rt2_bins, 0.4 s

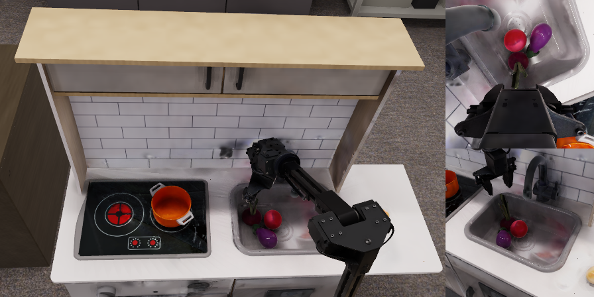R 311 83 65, 6 2 -100, -86 51 -4, 44. Camera -193 257 858, 61 -12 -78, -9 -99 8

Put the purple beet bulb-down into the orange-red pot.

0 128 129 125 126 138 120 47
